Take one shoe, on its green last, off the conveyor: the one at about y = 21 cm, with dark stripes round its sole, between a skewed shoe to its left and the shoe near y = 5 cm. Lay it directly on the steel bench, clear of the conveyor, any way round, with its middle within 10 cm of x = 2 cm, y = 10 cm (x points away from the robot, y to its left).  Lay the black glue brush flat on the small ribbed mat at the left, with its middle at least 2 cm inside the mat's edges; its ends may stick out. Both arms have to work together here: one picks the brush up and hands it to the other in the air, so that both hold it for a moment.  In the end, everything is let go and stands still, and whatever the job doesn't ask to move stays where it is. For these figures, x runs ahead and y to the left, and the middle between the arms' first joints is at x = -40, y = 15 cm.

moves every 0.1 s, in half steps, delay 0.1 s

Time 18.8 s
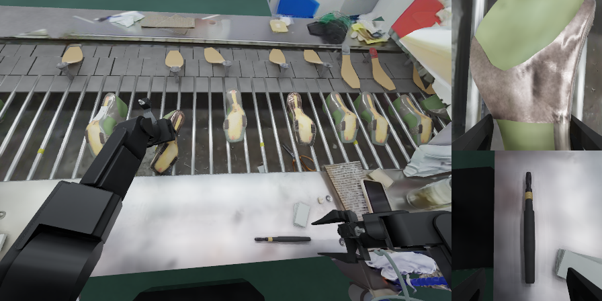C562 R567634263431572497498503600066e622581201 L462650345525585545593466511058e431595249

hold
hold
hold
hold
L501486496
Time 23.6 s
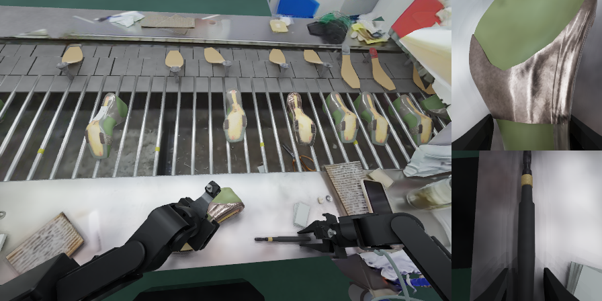C562 R563648264433574496497502600028e621578208 L498639274537590523575486435060e411610231

R499502502500500500472 L496506507496496502527
R500500500500500500472 L497514500496496502508e498492506
R500500500500500500486 L496516499e498494506
R501502498500500500488 L494512500
R501500498500500500488 L492512501
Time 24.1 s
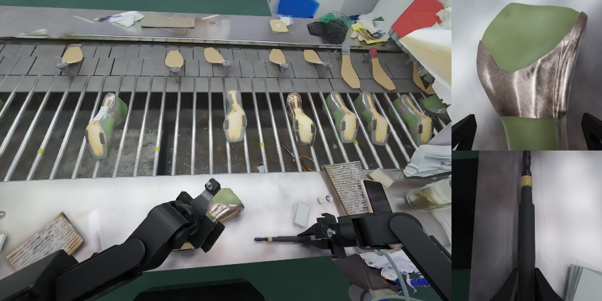C562 R562648264433574496497502600013e621578209 L499638275537590524575486435086e411608232

R501500498500500500488 L493510502
L490496497
L488482492
R502490501e505482504 L482450487
R500478503e506476505 L481420482504504495500e462450526
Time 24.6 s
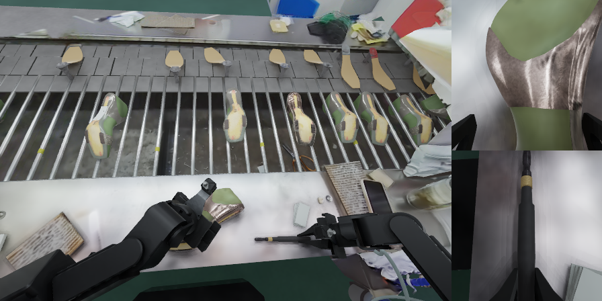C562 R562648264433574496497502600013e621576209 L494638274533592521577486438086e407606233

R498448512 L479414482518516494500e445438524
R489426522 L469426481531526500500
R478406544 L469452466531530500500
R468398557 L473460461534536500500
R457402560506496502490 L470462461534536500500e427450481
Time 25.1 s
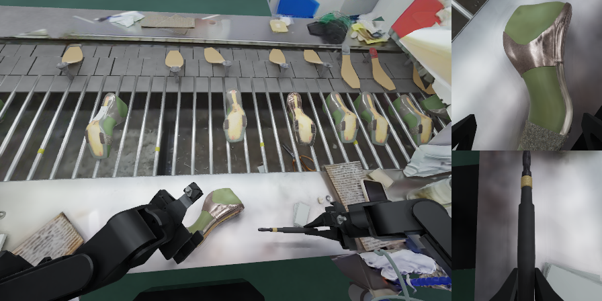C562 R561631271434575496498503600013e622569213 L487623270541585533563500422086e394595233

R448414553 L466458466535534498500e427446478
R423440529504496501490 L465454467536536501500
R402452514506494502490 L467458467536536501500
R374462482507486504490 L472458468536536501500
R356468472510484503490 L473458470534534500500
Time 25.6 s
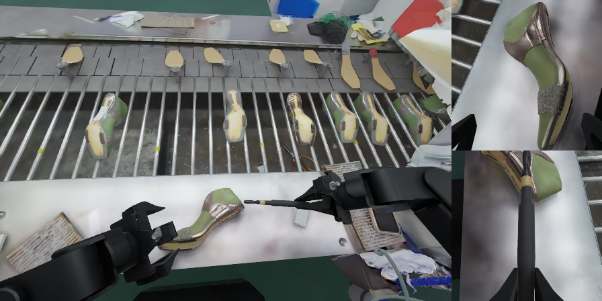C562 R548616280435576501501500600013e619564222 L479615265551575542539524411086e379585227

R348466460508482506490 L496452483534534500487
R349464459508484506490 L516450493534534500487
R362464462510484506490 L545444509535532498474
R373466461509484505490 L558448512530530499483
R408474469506488505490 L556460511520524498485
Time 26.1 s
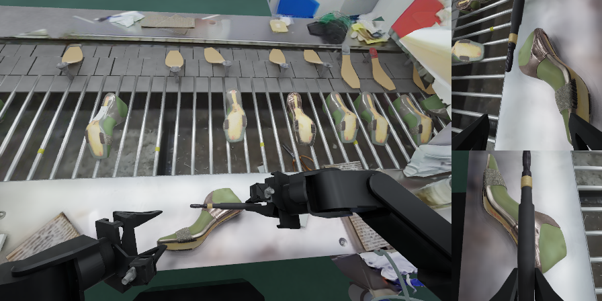C562 R516611276435576503497493600013e612569232 L481603264565561546511552415055e373576225

R434476473505488507490 L537476513514514499495
R467486483503494503490 L515492507507504501500e511508509
R481488489502494501490 L509498502e507510504
R482490487502494504490 L512494502
R482488490502494504490 L510494501
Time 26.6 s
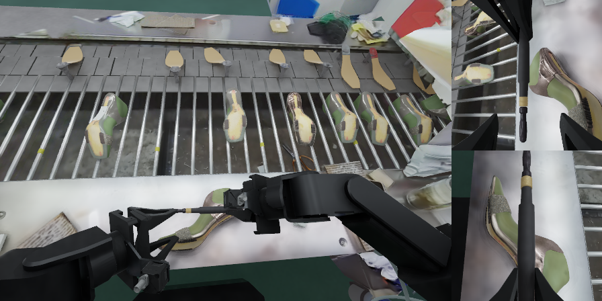C562 R509609274434575503494491599013e608571236 L485600266567559546506557418050e376575230

R483492489500494503490 L507496501
R485492490 L507496501
R486492491
R494494495
R497494497
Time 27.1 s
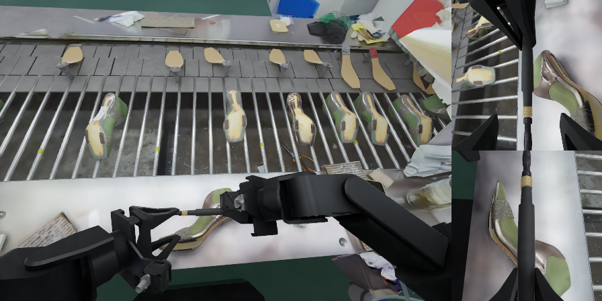C562 R508608273433574502492491599013e607571237 L486600266567558546506557418050e377576230

hold
hold
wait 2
L520516514500500500495
L541530526500500500495
L549540529496502499493
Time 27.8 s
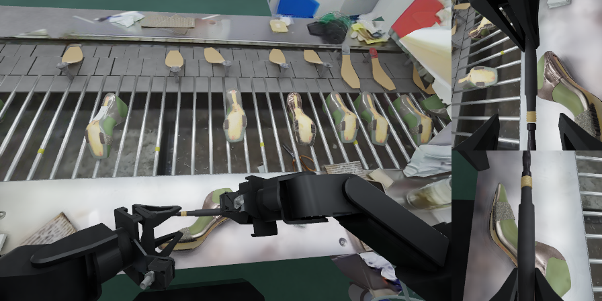C562 R507608273433574501492491599013e607571237 L488600268567557547507559419047e378577232

L542544525
L520538520
L514530509
L506518500
L504514495
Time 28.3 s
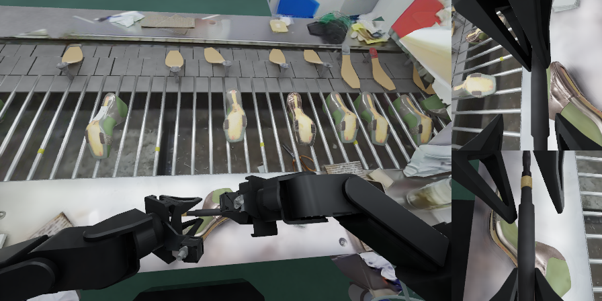C562 R507608273433574501492491599013e607571237 L496606274568556547508558419042e386582237

L501510493499502502493
L500512494499500502493
L500512494497500503493
L501512493
L501506496499502502466
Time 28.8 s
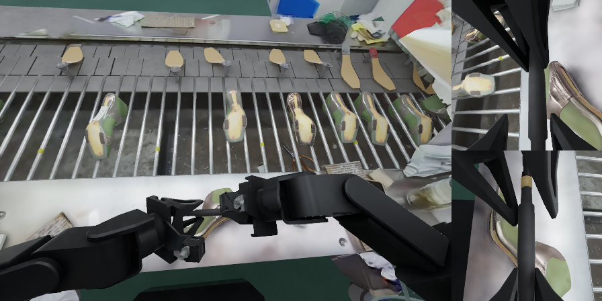C562 R507608273433574501492491599013e607571237 L496607273568557546507558419032e387582237

L501502498500500500467
L500500500500500500482
L500498503500500500487
L500498503500500500487
L500498503500500500487
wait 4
R498502499500500500533
R498502499500500500533
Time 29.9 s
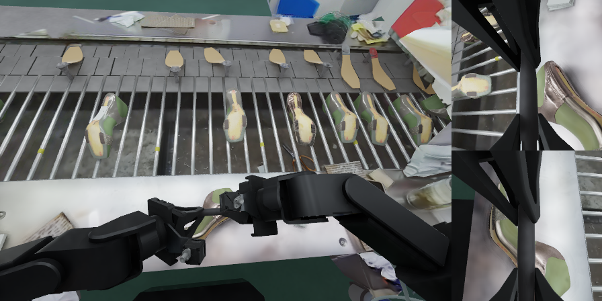C562 R507607273433574501492491599018e607571237 L496608273568558545506557418013e387582237

R500504500500500500527
R502504501501502498508 L501496496
R503504503 L501496496
L501496496
L501496496
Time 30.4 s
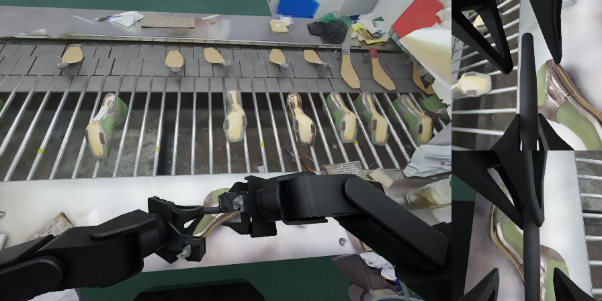C562 R507607273432574502492490599044e608570237 L496609273568558546507557418013e385581236

R512496502 L484498494
R521490502 L467498496
R545478506 L426500495500498500490
R563464512 L396500499500494500490
R568460518 L376502498494484498490
R562458523503504500500 L376506492487478494490
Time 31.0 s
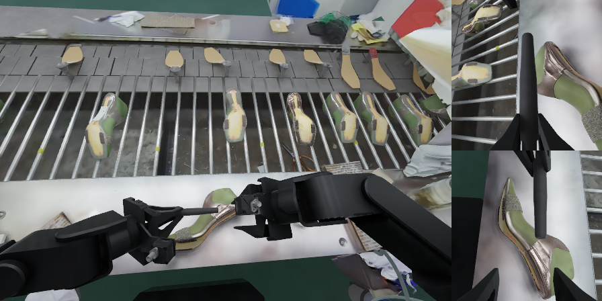C562 R516603271433574499489491599044e611567233 L479609273567558546510555417013e374577225

R543470518 L372516484481472492490
R533480526503508500500 L364518487478466489490e428476387
R520488520503506500500 L363520486477464491490e437472386
R516490519501506498500 L364522487475462489490
R511492517501506498500 L362520490478462489490
